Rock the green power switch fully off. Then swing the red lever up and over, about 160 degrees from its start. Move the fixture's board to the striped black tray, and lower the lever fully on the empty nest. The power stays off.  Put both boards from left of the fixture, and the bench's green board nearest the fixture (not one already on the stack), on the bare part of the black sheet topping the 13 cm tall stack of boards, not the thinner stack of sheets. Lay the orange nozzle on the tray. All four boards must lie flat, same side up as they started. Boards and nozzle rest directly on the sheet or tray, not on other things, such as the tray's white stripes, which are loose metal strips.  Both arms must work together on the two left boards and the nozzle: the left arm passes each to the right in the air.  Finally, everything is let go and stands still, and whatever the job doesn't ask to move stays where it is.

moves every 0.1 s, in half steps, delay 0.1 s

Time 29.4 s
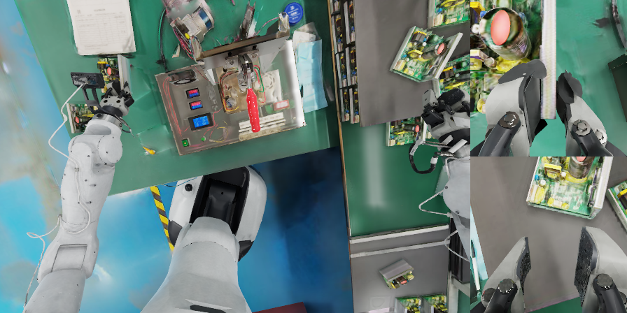C602 R612618261504562579600501494037e588523159 L405664276503565576600500496008e383609153

R387510406503456503500e532478430 L590456401502556501493
R384508409506456505505 L599476390502560501493
R384508409503454503505 L598474393502558501493
R387510406501454502506 L602474393502560499493
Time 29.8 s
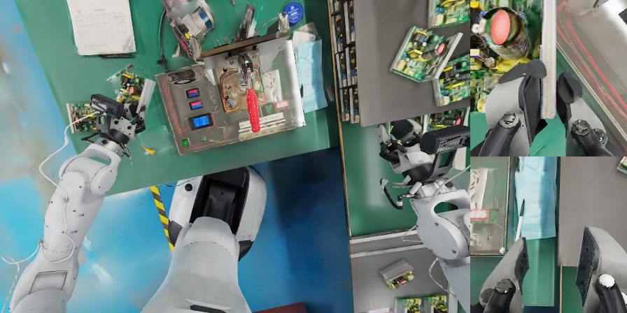C602 R586619241473559576595502531042e593518146 L426655254535564568588501453008e371599142

R388510408503456503500e518498455 L607474396500562500493
R386510408503456503500e521504457 L611474401500562500493
R387508410503456503500 L615472406502564499493e483486521
R387506410503454503505 L618472412502564499493e492500538
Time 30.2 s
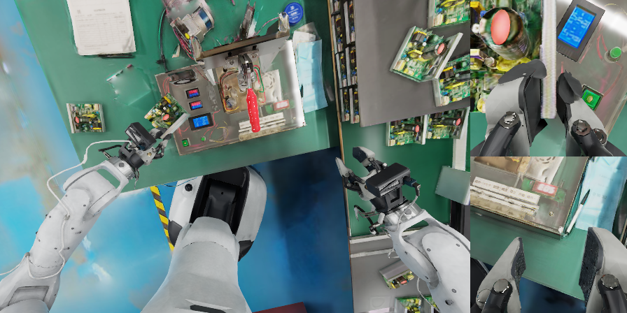C602 R565621226452557567582502557045e595517140 L446652236559565549564500423008e366594142

R388510408503454503505 L622468419502564499493
R388510408503454503506 L628466425504566499493
R388510408502454501500e508512498 L631466429503568497493
R399510417501458502500e507514502 L634466436503566497493
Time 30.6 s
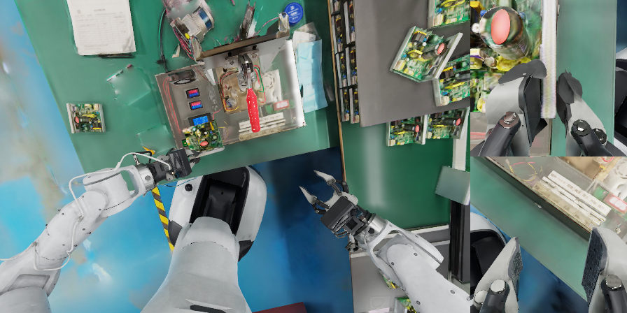C602 R540622206429554546555500584051e595517140 L473647216575565512516500401008e370598155

R411506430501464504500 L635468442503564497493
R435506448501474502500 L623468450503558495493
R453506459500482500500 L608470456503552497493
R475506478500490500500 L578478469501538498493e558502585
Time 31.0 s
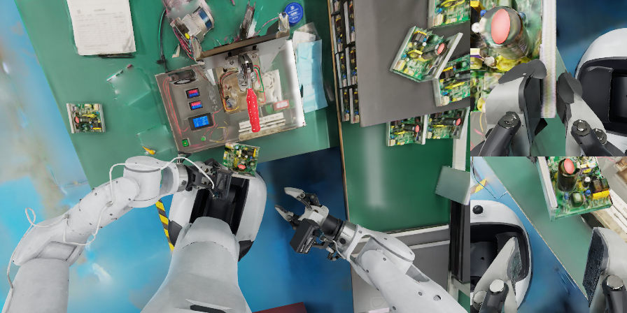C602 R527623196421552533539500592051e595518141 L494643206575565484479500402008e381605171

R491504490 L560482478501526498493e538490572
R499504496 L527494492502514499493
R501504498 L512494497
R501504498 L502494499
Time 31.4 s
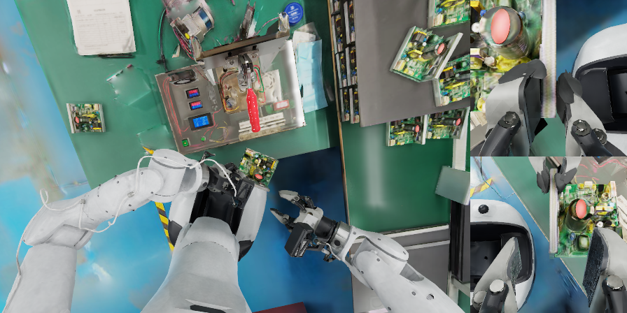C602 R524623194420552531536500593051e595519142 L504641202571564473464501407008e389605183

R501504498 L503494497
L501496498
L501496498
L502496499
hold
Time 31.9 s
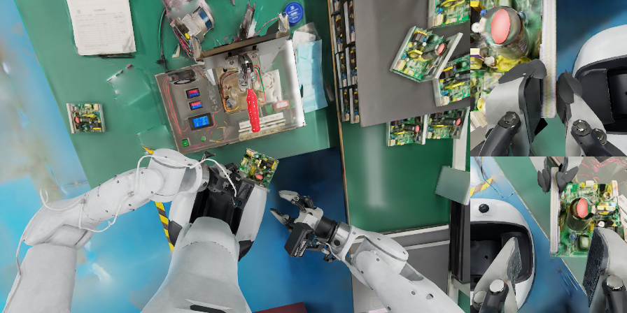C602 R525623194420552531536500593051e595520143 L504641202572564472463501407008e389605183

hold
R500522500501502502494
R498546501501502502494
R487568499501502504484
R476580503501502504488
R468566505497502505492
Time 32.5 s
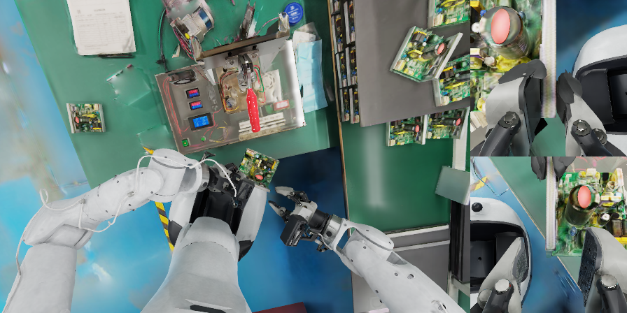C602 R524633195421551533537499593039e597527147 L504640202572564472463501407008e389605183

R464542506e500552529
R479518506501500502465e501528512
R492504502501500502465
R499500502500500500478
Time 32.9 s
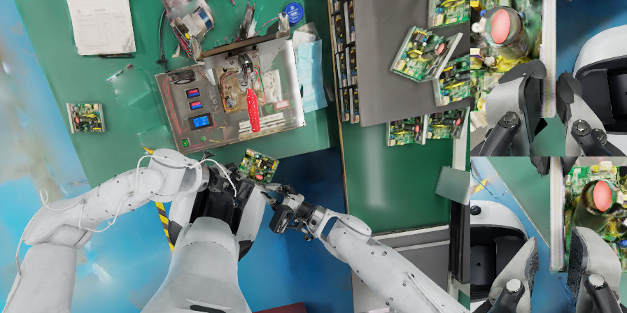C602 R519641196420550533538500593015e597536153 L504640202572564472463501407008e389605183

R498498501500500500493
R498498501500500500493
R498498501500500500493
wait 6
L500500500500500500523
L500500500500500500523
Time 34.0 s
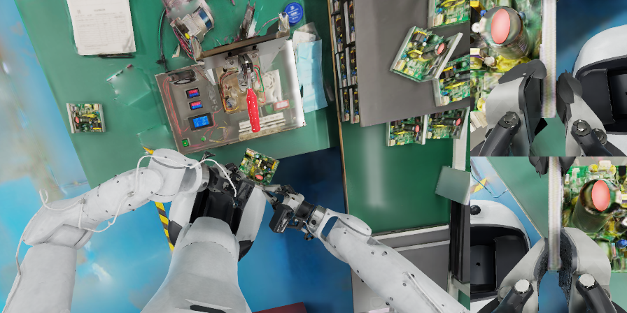C602 R519641196420550533538500593008e597536153 L504640202572564472463501407009e389605183

L500502500501500502518
hold
hold
L497502497
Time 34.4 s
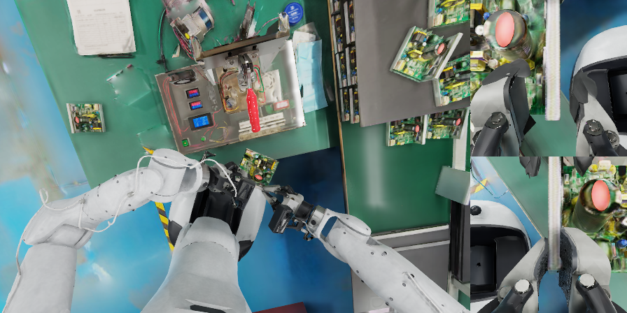C602 R518641196420550532537500593008e597536153 L504640202572564472463501407029e389605183

L498502499
hold
hold
L483486505
L470468511e458460529
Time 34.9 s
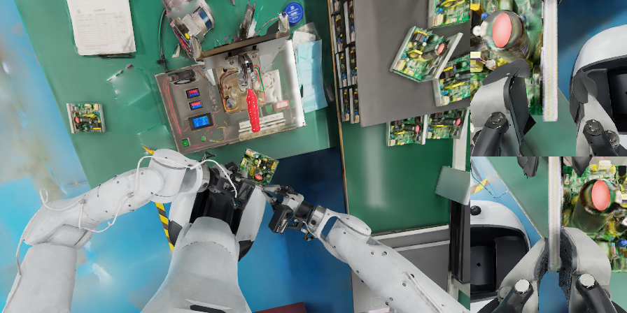C602 R519641196420550532537500593008e597536152 L503639201571564471463500407029e386602184

R523496493 L439456526502490499500e426440517
R544494487500502500493 L413458531502482499500
R568488520500516500493 L385488533502466501506
R580482552500528500493 L368516532502454501506
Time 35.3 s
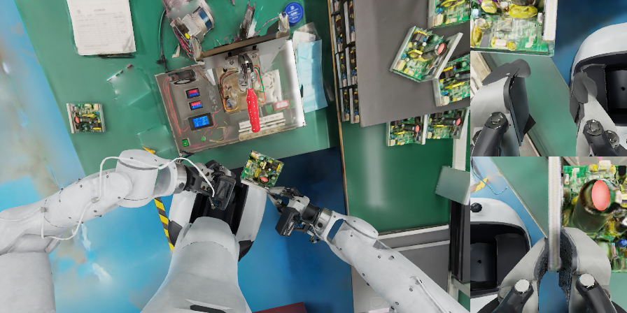C602 R524640195420550534539501592008e598535150 L490632207575563479473501404030e373592183

R580476596502540499493 L355534525499448502507
R570476619502544499493e513508471 L355536523499448502500
R565472631502546499493e511514482 L354540521499450504506
R565472631502548499493 L355542517497452505505
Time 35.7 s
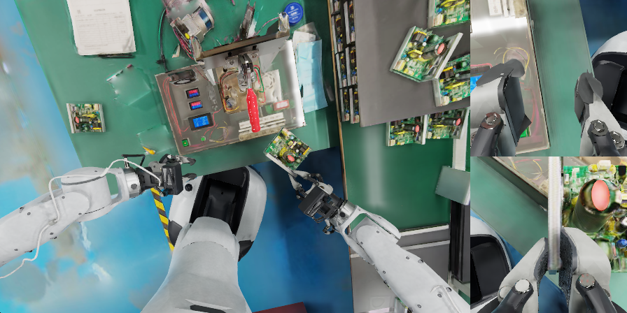C602 R540636214433550555564501577008e601534144 L463637215578562510511502401037e354566172

R564474629502546499493 L354544513495454506507
R561474626502544499493 L349548512496454507505e544376573
R559474626502544499493e495522524 L344546516496452507506
R559476626500546500493e492526529 L353538524499450504500
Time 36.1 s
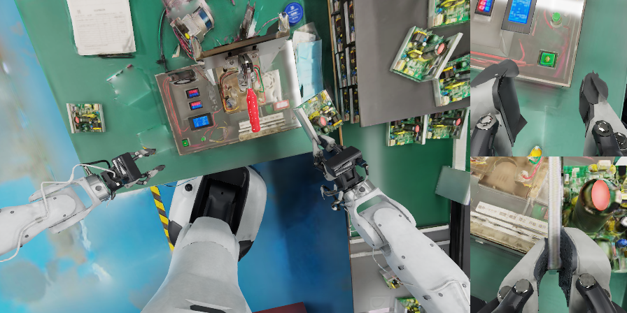C602 R555630243459550576588500548008e599536148 L431645221567563539550500413045e356533184

R562474628501546502493 L354536530499448504506
R560474628502546499493 L356534529499448502505
R560474628502546499493 L358532528500450500507
R558476627500544500493e463536565 L358532528500450500505
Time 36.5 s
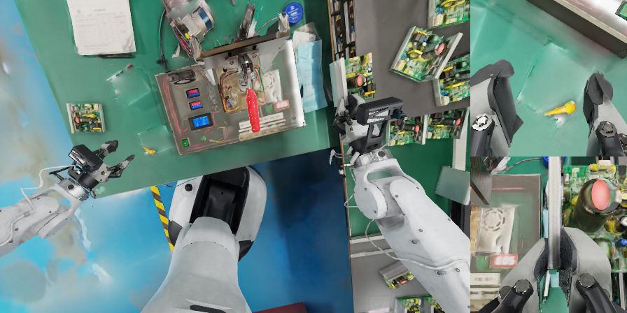C602 R567626265484550585598500518008e596540156 L405650226550564558575500434052e356532184

R560474628500544500493e455544567 L358532528501448502506
R560474628502546501493 L361532530501448502500
R550478615502540499493 L362532527500450500506
R543482600500534500493 L361530530502450499505
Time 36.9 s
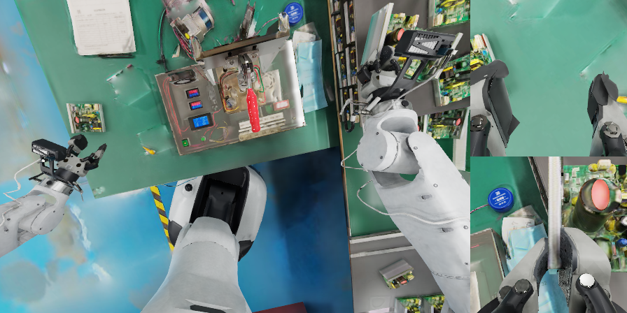C602 R580621290512550586599500486008e586547169 L376657232525565572594500467058e354536180

R534486574500526500493 L377526527502454501506
R526488553502520499493 L395522524502460501500
R512496526500510500493 L425516520502472499500
R503500510 L447510517502480499500
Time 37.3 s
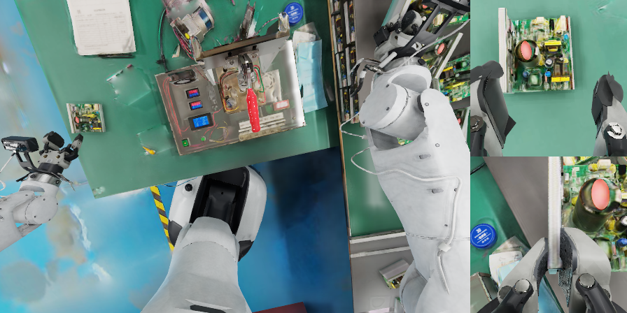C602 R586618303526550582595501469008e574553180 L352662236501564577600501498064e352542177

Re503510497 L474504512500490500500
Re503508497 L495500506
L502498506
R504500499 L502498506
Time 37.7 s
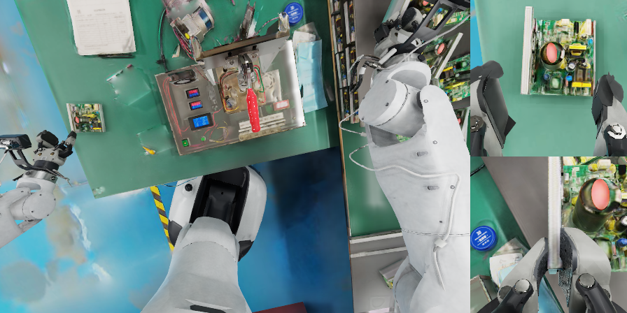C602 R586619304527551582595501469008e573554180 L347664237496565576600501504064e351543176

R502496501 L502498506
L501498504
hold
hold
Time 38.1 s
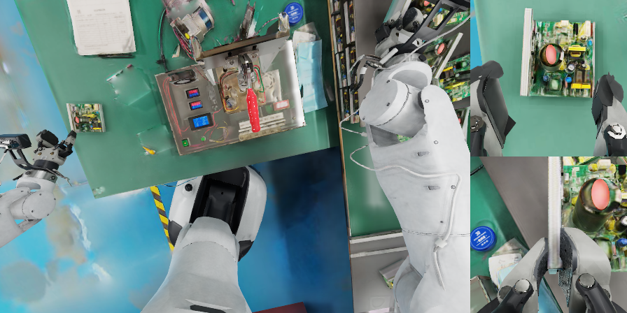C602 R586618304527550582595501469008e573554180 L347663238496564576600501504064e351544176

hold
hold
R499522498 L491516498502502499493
R499542496 L482532497502502499493
R494566495500502500493 L466558491500502500478
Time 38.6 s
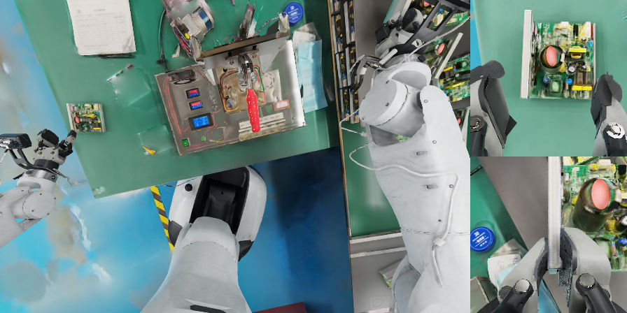C602 R587620304527550582595501468008e572556180 L346665238497564577600501503061e351547175

R493574496 L458572491500504500482
R493566496 L461576501500502500481
R495550497 L470572517500500500490
R498524501500502500517 L485550527502498501494
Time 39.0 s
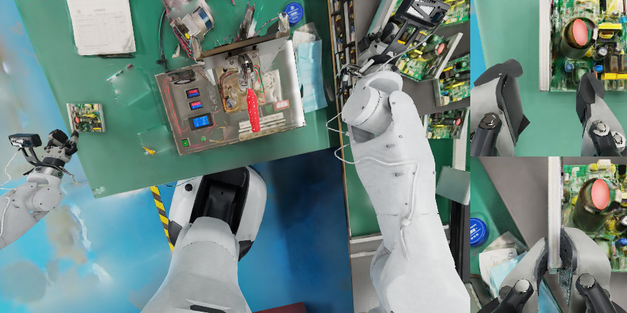C602 R586633303528550582595500468008e569563181 L339679237500564576600500500037e350561168

R496510499500502500517 L491534528
R496502499500500500514 L499516517500500500466
R495506497 L502506506500500500466
R493484492 L502500501500500500479
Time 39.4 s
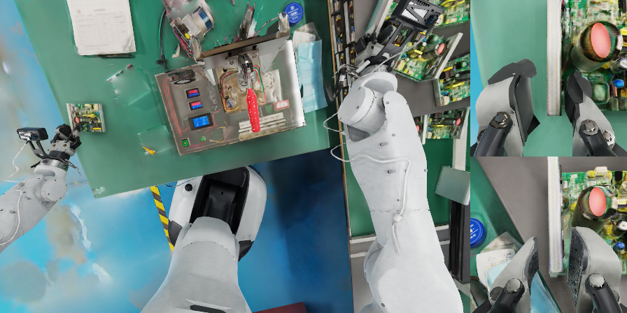C602 R586634303529549582594500467023e568564181 L338685241499564577600501501015e352571165

R492464486 L504500499500500500493
R487432470501498502508 L504478499500500500493
R481418456499498502508e575438456 L504454499500500500493
R457438425499476502510e595446427 L501414504
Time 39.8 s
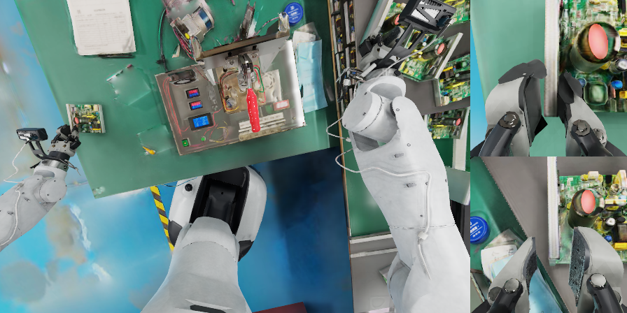C602 R585625299529550582594499467028e576557177 L338683241499564577600500501008e352567167

R432466401501454504506 L502392501
R428498381498444501507 L541392497500514500493
R426506380498442501505 L578404488498526501493
R427512377496440501506 L619444478496538499493
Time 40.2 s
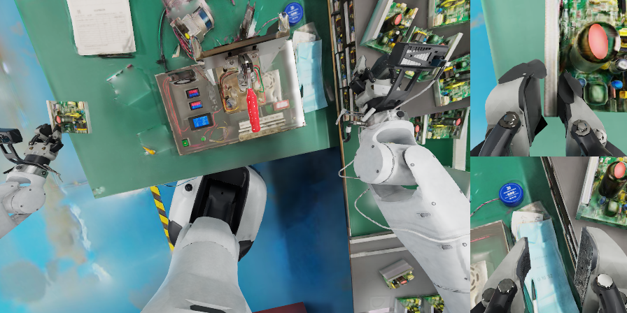C602 R571619277496550587600500505038e595548158 L345660241505563578600501493008e351545176

R430512379496440499500e550502406 L639472478498546501493
R432510380498442499505e541512411 L650486479498546499493
R430510381499442502500 L648480486499544498493
R430512379498440501506 L649480488501546498493
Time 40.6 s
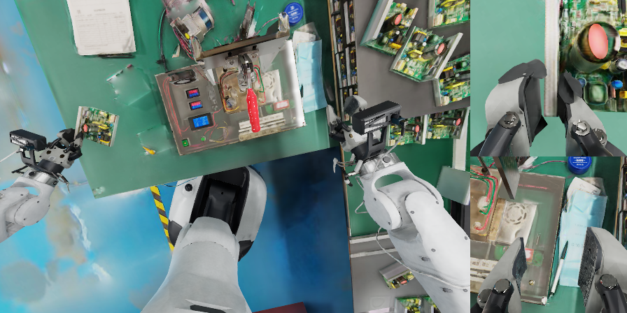C602 R558621256464551578590499543043e603547143 L370656238526564572594501465008e354536181

R433510382498442501500 L650482486501546498493
R431508385498442501506 L648480486500546500493
R431508385498442501500e508516464 L650478486500546500493
R439508399498450501500e507518473 L652478487501546498493
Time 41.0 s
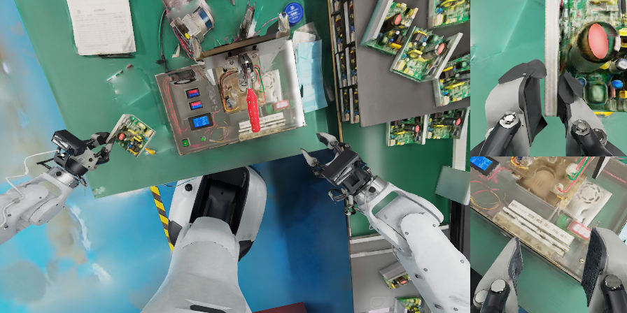C602 R543623232434552554563500577050e606548134 L400653235548565559577501436008e355535182

R448508413498458501500 L652478487501544496493
R461504436500468500500 L652476487501544496493
R470502454500476500500 L653474489503546495493
R485504475498488501500 L654472491503544495493
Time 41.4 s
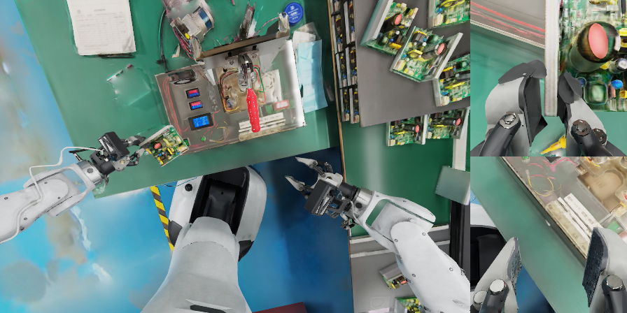C602 R534623217422552534539499592051e607550131 L429651231564566539551501414008e353545178

R493504490 L652468500502542493493
R496502495 L659460504505542490493
R497502497 L659464502506544492493
R497502497 L658468494503546495493
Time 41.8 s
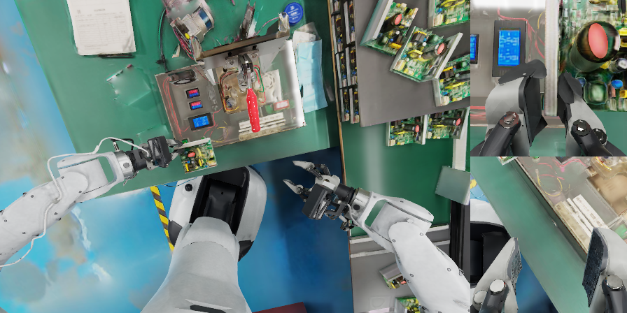C602 R533624216421552531536500593051e607550131 L462647227575565512517500401008e359579171

R497502497 L657468494503546495493
L656468492503546495493e620584582
L654472491503546497493e630562589
L639474491501540496493
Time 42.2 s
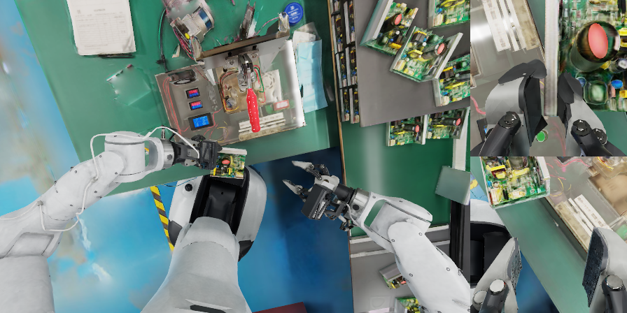C602 R532624215421552531536500593051e607550131 L492643224575565488484500401008e379596185

L621476492501536498493
L588484493499526498493
L565486496499518498493e553480553
L531494499500508500493e521478536
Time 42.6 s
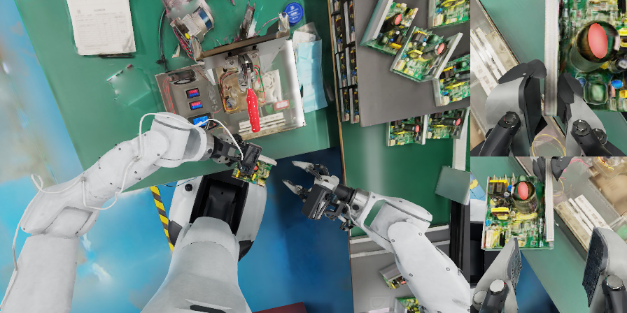C602 R532624215421552531536500593051e607550131 L510641223572564473465500406008e397599196

L512496499
L503498497
L503496497
L503496497
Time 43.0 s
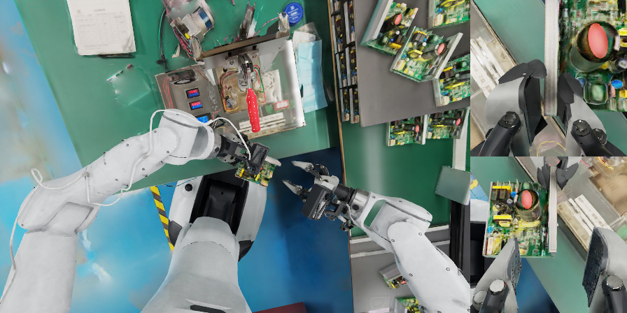C602 R532624215421552531536500593051e607550131 L511640223571564473464501407008e399597200

L503496497
L503496497
L501498498
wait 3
R499522498501500502494
R498546499501500502494
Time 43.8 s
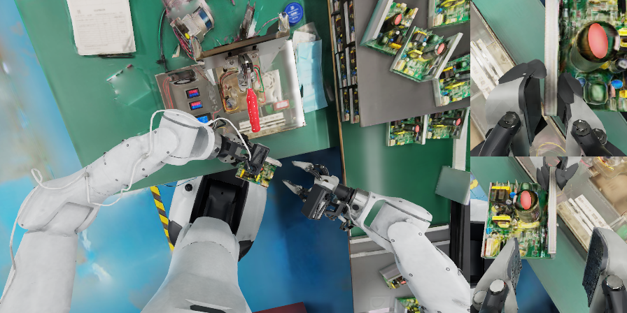C602 R532625215420551531536500593050e606551133 L512640223572564473464501407008e399597200

R492574500501502502485
R483584505501502502488
R474570503499500502492
R469548509
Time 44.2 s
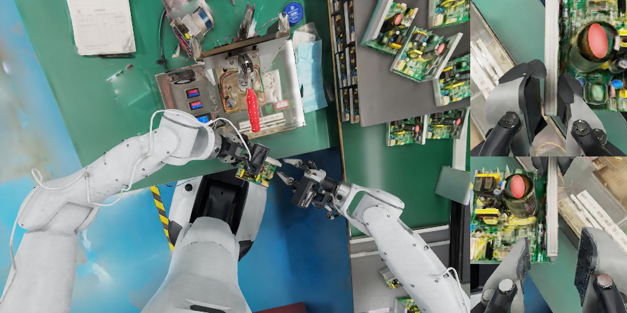C602 R529637216419550532537500593036e605554138 L512640223572564473464501407008e399597200

R481522507500500500465
R495506504500500500466e500510500
R503498503502500499478e502508493
R502498501502500499493
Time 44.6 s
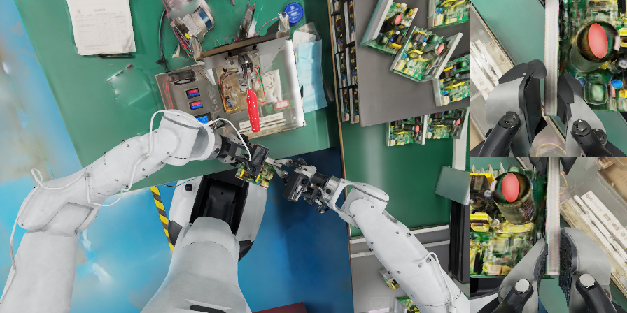C602 R526641217419550532537501593008e604557142 L512640222572564472463501407008e399597200

R501500502500500500493
R501500502500500500493
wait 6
L501500502500500500523
L501500502500500500523
L500500500500500500518
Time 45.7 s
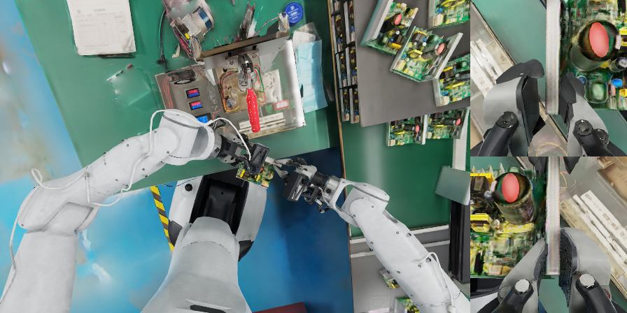C602 R526642217419550532537500593008e604557142 L512640223572564473464501407026e399597200

hold
hold
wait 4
L485482504
R500498500 L470464511e464458525
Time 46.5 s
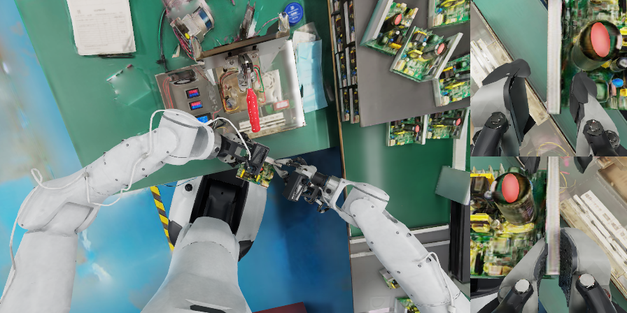C602 R526642217419550532537500593008e604557141 L511639223572564472464500407029e397596200

R521496492 L432464518506500505500e433442521
R542492486 L402478514507502510500
R576488497499510498493 L380520497509504516509
R599482511501520498493 L371552485510504520509
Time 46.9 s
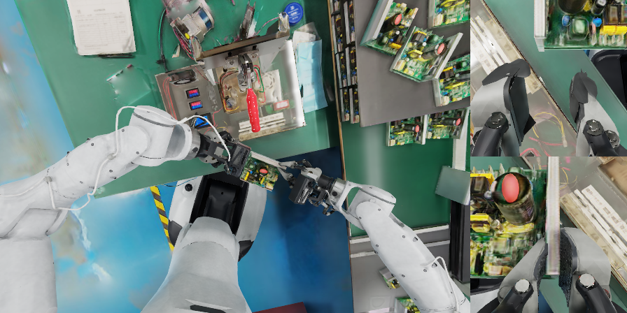C602 R533640215420550532538501592008e605556137 L494635225567569474462502407032e383587200

R617476539502532499493 L366570474509502522511
R623470558500540500493 L368570476508502521507e423452458
R626466568499544498493e506504457 L368568476508502521510e431446462
R626464568501544498493e504508463 L364570475507502523507
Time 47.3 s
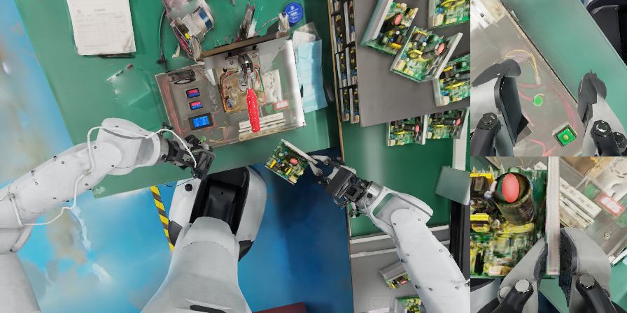C602 R557634225431551552561501580008e607555128 L467650220556580478460503408044e369579192

R625466566502544499493 L365570472507504523510
R627470563502542499493 L364572471507504523507
R627466563502542499493 L364570471507502523510
R627466565499544498493 L364570471507502523507
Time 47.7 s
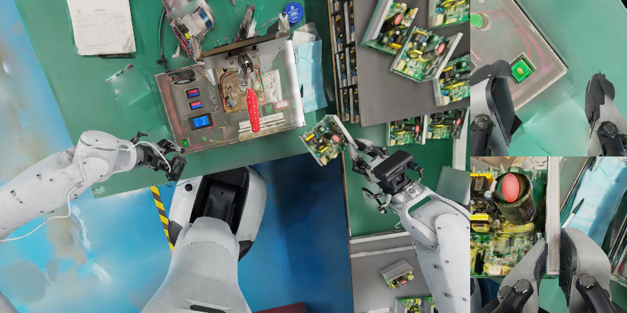C602 R579629236447550569579501561008e607555125 L443662217543588482457502410054e360571185

R625464566499542498493 L380562472506502519508
R621464565502540499493 L393556477505502517505
R608468558502536499493e497510520 L418542484504500513505
R595474549501532498493e497512520 L440530486503500510500
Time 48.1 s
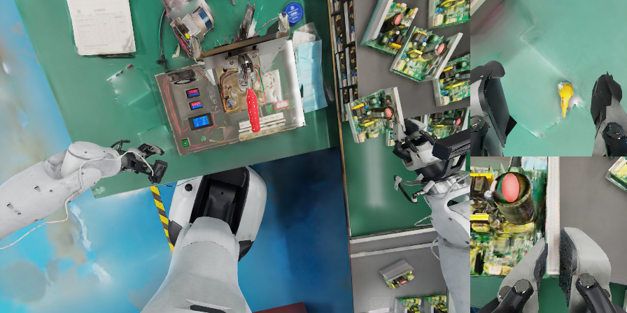C602 R606622250472550582595500532008e607555128 L419675212530594486455501411063e355564180

R566482535500524500493 L469514492
R547488524500516500493 L489506497
R523492514500508500493
R510496505
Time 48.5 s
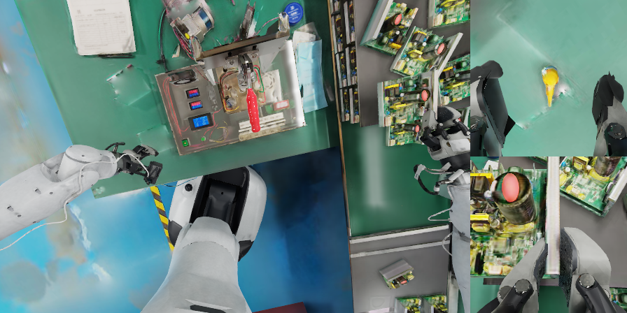C602 R616619255482550585598501520008e607556131 L416676211528595487455501411065e354563179

hold
hold
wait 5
R500520500 L493520504505502509490
R500538500 L483540507509504518490
